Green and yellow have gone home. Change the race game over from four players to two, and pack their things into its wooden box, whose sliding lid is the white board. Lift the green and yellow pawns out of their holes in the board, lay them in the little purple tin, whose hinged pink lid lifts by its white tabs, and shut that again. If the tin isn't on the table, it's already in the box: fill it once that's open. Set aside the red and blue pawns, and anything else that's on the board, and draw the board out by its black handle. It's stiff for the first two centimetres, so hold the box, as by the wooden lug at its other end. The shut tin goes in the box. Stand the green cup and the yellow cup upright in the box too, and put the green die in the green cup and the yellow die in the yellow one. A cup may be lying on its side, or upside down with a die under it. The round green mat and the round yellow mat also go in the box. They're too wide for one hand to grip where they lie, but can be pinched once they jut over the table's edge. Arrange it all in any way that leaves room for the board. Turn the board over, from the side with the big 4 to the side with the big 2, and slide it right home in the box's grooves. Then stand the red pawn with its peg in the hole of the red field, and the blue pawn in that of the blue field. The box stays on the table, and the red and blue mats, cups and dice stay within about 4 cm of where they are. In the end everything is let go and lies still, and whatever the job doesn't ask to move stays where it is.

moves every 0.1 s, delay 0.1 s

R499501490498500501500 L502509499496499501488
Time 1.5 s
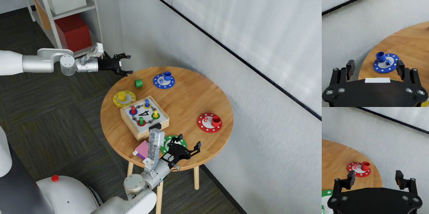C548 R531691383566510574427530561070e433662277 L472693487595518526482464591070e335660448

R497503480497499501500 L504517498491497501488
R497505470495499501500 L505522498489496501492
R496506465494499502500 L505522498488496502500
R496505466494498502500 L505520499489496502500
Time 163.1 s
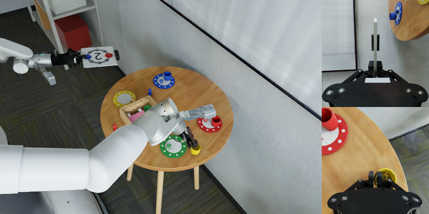C548 R540716397553584509482501598005e469630325 L422690494596509527509400503004e301631456

R469473530501496501496
R474477525501496500496
R476480524501497499496
R485487516
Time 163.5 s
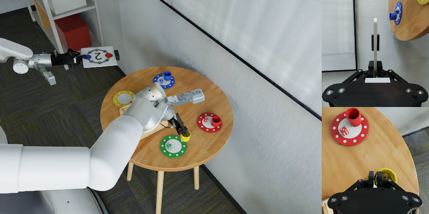C548 R529707406552584511477501597005e470627325 L422690494596509527509400503004e301631456

R484486517501498500496
R480483518501498500496
R474479526502496500496
R484487517
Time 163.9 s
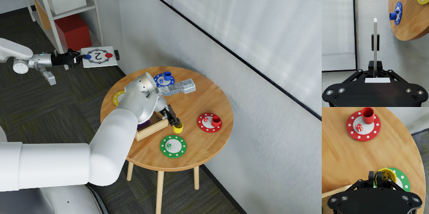C548 R522701412552584513474501597005e470626327 L422690494596509527509400503004e301631456

R483492517501496500496
R477495521500494500496
R471494527500492500496
R474503523500490500496
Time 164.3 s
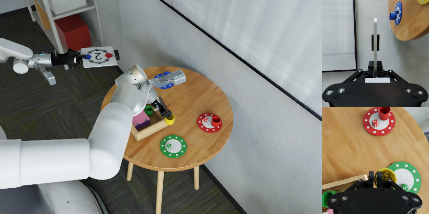C548 R514699420551584517468500595005e470625330 L422690494596509527509400503004e301631456

R479509518500490500496
R483512513500492500496
R486511511500493500496
R489508508500495500496
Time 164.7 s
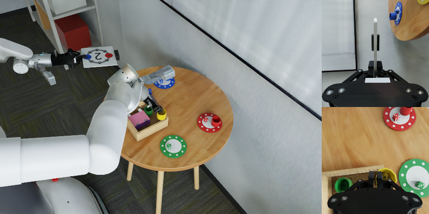C548 R506701427548584524456500590005e468626333 L422690494596509527509400503004e301631456

R492507507500496500496
R493506506500496500496
R494506505500497500496
R494505504500497500496
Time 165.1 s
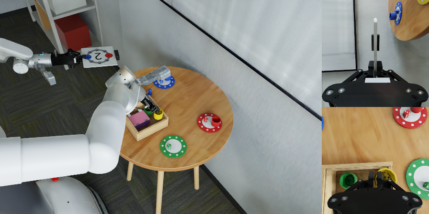C548 R503704429547584527450500587005e468627334 L422690494596509527509400503004e301631456

R494505504500497500496
R495505504500497499496
R495504505
R496503503
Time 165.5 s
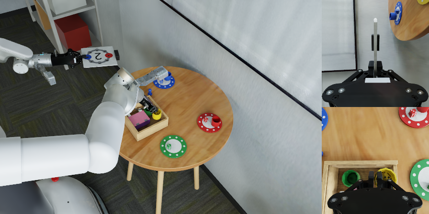C548 R501706431546584528447500585005e467627334 L422690494596509527509400503004e301631456

R498501502
hold
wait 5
R500508500
R500516500501499500496
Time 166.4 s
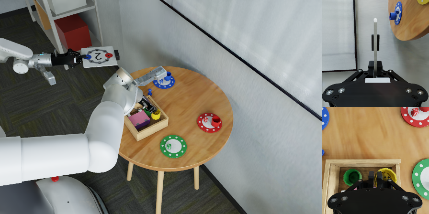C548 R501707432546584529447500585005e467628335 L422690494596509527509400503004e301631456

R499519498
R500517498
R500513500
R499511500
